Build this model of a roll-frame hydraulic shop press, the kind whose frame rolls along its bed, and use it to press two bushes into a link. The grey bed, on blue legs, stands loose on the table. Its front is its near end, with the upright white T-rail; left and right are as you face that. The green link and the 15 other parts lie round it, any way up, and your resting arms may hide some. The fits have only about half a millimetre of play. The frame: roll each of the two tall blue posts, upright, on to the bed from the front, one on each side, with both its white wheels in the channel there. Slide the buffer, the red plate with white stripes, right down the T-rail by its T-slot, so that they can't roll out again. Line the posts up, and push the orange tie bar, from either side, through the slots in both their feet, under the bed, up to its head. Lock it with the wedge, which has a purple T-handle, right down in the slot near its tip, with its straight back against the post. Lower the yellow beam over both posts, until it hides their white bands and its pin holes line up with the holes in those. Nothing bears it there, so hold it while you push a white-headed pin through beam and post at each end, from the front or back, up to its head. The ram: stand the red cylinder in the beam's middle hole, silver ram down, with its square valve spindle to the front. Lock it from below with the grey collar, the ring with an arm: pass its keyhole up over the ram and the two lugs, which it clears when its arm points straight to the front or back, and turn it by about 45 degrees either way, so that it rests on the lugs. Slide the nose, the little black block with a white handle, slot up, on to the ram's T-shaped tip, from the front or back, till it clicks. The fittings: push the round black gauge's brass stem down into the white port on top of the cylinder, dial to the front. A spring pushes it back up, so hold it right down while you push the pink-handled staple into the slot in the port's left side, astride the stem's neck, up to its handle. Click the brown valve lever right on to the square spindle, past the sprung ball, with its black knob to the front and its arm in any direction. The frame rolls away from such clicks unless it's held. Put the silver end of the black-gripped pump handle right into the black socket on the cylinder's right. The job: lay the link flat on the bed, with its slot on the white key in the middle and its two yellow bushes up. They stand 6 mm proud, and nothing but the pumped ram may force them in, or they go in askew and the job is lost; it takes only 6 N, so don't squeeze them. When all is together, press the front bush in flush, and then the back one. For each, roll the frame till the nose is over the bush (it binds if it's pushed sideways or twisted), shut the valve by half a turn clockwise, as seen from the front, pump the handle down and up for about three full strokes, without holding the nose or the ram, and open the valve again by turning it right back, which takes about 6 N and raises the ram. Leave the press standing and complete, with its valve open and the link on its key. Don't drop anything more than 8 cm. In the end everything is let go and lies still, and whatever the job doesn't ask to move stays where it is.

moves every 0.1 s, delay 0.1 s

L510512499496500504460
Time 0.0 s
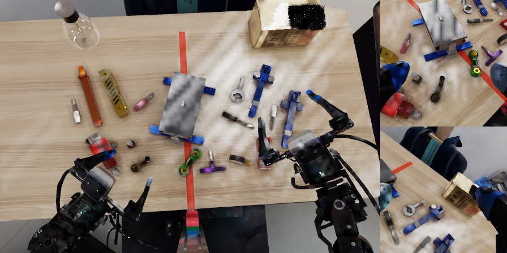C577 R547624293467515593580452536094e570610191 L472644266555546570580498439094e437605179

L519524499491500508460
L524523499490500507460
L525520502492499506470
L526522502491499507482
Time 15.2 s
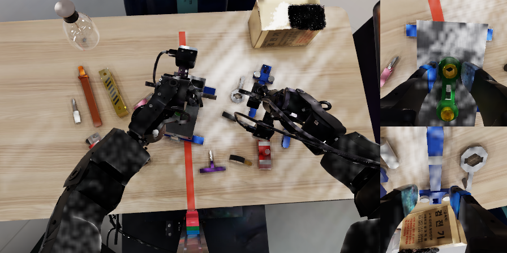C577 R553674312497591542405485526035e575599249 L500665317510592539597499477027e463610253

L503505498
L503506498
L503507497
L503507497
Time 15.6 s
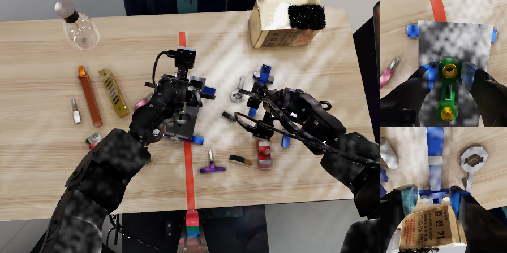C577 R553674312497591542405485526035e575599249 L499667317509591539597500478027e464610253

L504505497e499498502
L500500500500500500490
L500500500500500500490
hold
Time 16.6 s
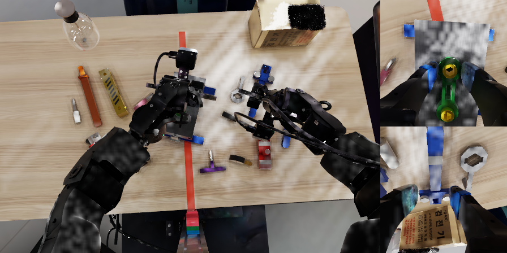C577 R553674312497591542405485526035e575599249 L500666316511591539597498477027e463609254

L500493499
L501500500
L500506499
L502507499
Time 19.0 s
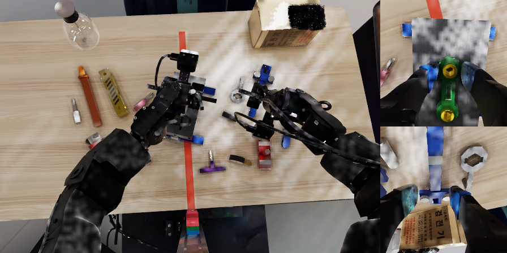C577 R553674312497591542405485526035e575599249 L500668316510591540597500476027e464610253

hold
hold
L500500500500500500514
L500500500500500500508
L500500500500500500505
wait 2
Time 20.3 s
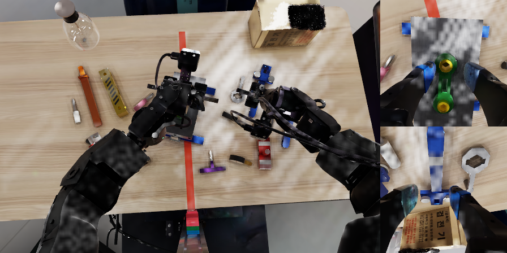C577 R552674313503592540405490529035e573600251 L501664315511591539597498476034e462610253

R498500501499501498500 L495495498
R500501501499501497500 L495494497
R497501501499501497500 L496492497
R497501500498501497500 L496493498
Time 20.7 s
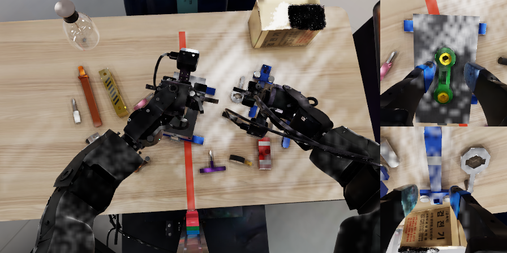C577 R552674313507592539405495531035e571600252 L501661313512591539597498476034e459610253

R498500501498501498500 L495494498
R498500501499501498500 L495494498
L495494499
L496497500
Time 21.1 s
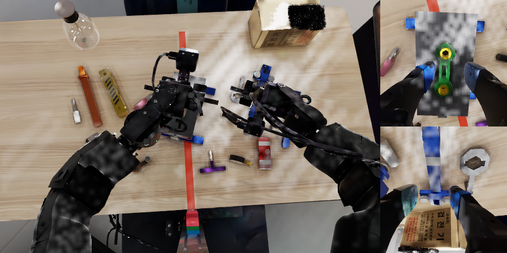C577 R551674313511592537405498532035e569600253 L500659312512591539597498476034e458610253

L497499501
L497500501
L497500501
L497501500
L497501500
L497500501
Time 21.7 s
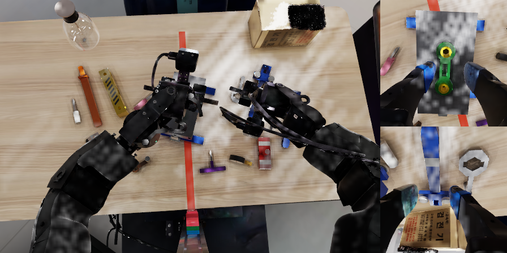C577 R551674313511592537405498532035e569600254 L500659312511591539597498476034e457610253

L498500501
hold
hold
R503510503500501499500
R506517506
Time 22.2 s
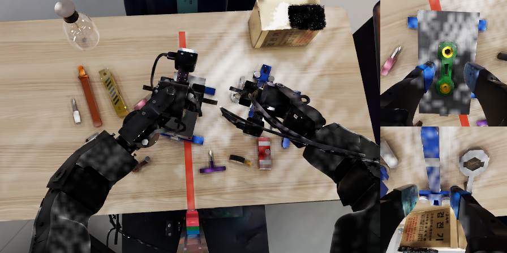C577 R551675313511592537405499532035e568601254 L500659312511591539597499476034e457610253

R505517505499500499500
R503516503
R502514503
R501513501500501500500
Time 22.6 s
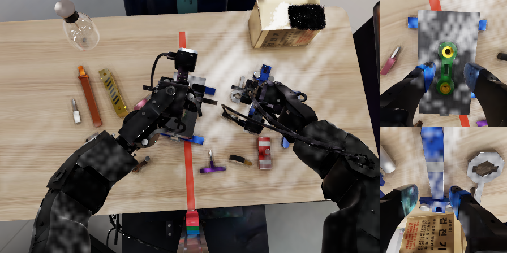C577 R553680316513592537406500533035e563603255 L500659312511591539597499476034e457610253

R501510500
R499508500
R499508502
R499509502
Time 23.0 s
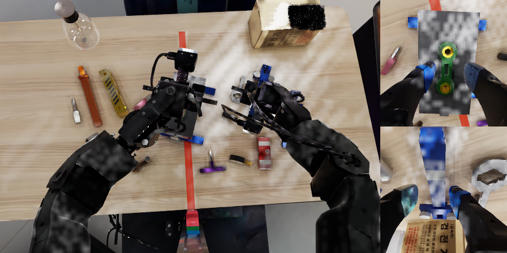C577 R554684317514592537406501534035e559604256 L500659312511591539597499476034e457610253

R499509501
R499507501
R499504500
R499503498
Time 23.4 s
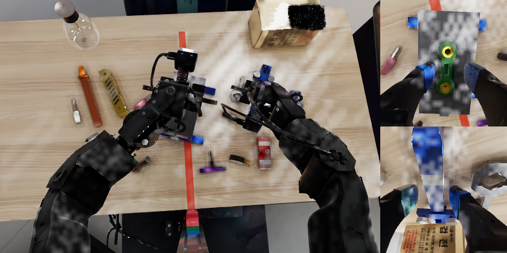C577 R554686318514592537406500534035e555605257 L500659312511591539597499476034e457610253

R499503497499500500466
R498503497499500500466
R499502497499500500480
R499502498499500500484
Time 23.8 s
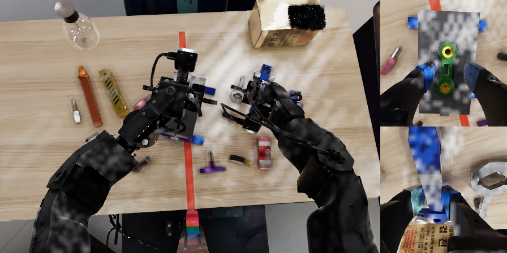C577 R554686318514592537406500534018e555605257 L500659312511591539597499476034e457610253

R499502498500500500483
R499502498500499500483
R499502497
R500503497
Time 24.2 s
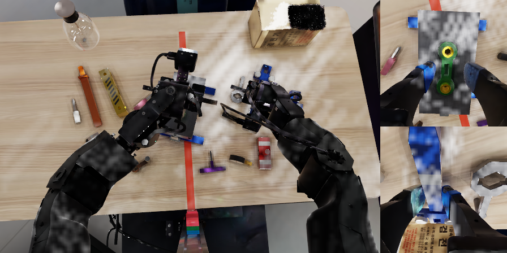C577 R554686318514592538406501534018e555605257 L500659312511591539597499476034e457610253

R500502497
R500502497
R500502497
R500502498
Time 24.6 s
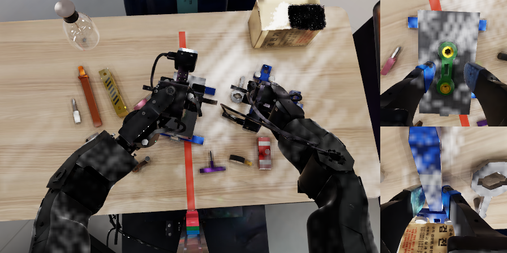C577 R554686318514591538406501534018e556605257 L500659312511591539597499476034e456610253

R500502498
R500502498
R498486498499501503490 L483485500
R497471497499503506490 L467470500
R495461502501505512490 L455460504
R492458507503508516490 L454459506
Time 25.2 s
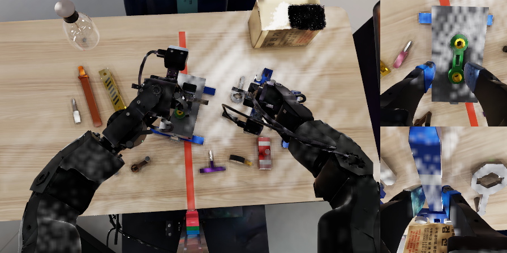C577 R554682315511594533407498536018e562603255 L492652310511592538597499475034e450608252

R489460506503509517490 L455459505
R488462504503509518490 L455459504
R486464502503509518490 L471474504
R485465499502509517490 L488489504
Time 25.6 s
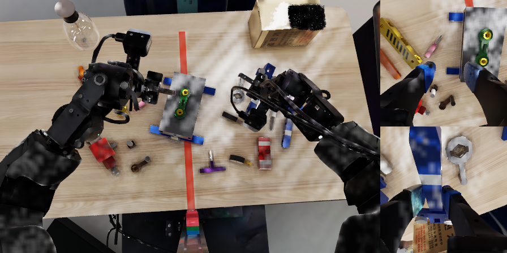C577 R549669314493594533415477548018e572599252 L476638311510592539597499476034e437602251

R482468496501509517490 L501498500
R481469495501509518490 L502500499
R481470495501509517490 L502500499e496493502
R483471494501509515490 L502500499e495491503
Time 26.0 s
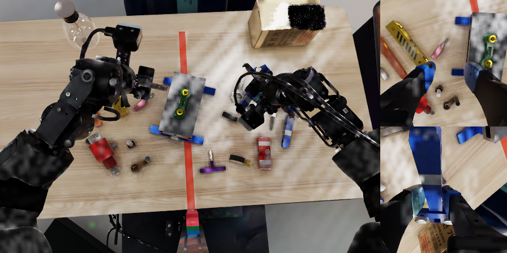C577 R540659310472590533432458560018e578596248 L474636311510591539597499476034e436601250

R480471494500508515490 L498498502
R478472492500508516490 L499497502
R476475491500508516490
R474477489499508516490
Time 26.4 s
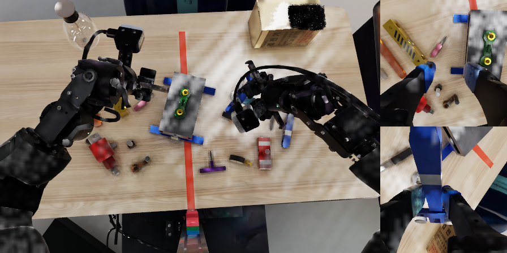C577 R530649304455583534453446570018e583592244 L474636311510591539597500476034e435599251

R472480487497508517490
R471481487497508517490e505496494
R470483487496508516490e504495497 Le495492502
R471485487496508515490 Le495492502
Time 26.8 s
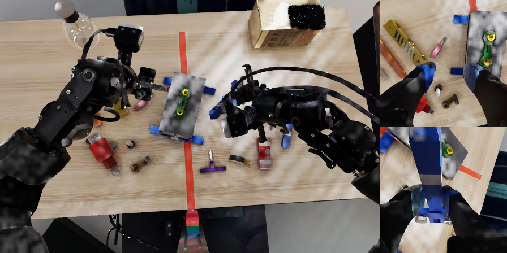C577 R520643298442574534474444578018e585594241 L475636311511592539597499476034e434599251

R468486487496507516490 L497499501
R467489485494507517490
R465491486493507517490
R464493486493506517490
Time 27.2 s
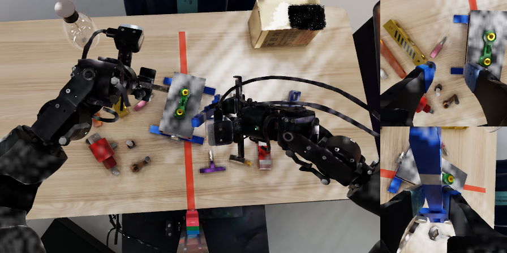C577 R507640290430563534497450587018e584597239 L474636311510592539597500476034e433597251

R463496486492505516490
R463498487491505516490
R463501488490505516490
R464504489489504516490
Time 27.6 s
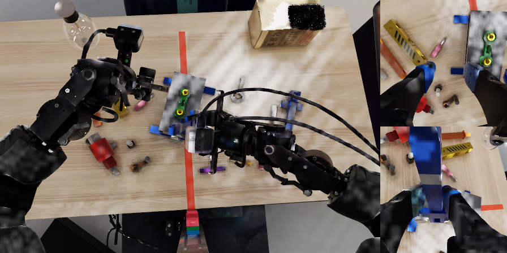C577 R494640284421553531511462592018e580602239 L474636311510591539597499476034e433597251

R466509491488503515490 Le497494502
R467511493488503515490 Le497493502
R468515495487503514490
R468516496486502513490
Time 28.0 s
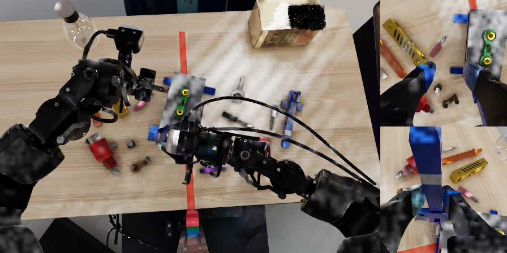C577 R482644279413542526521482596018e573610238 L474636311510592539597499476034e433596252

R480510500492501508490
R491512502497500504490
R497516504
R498520503
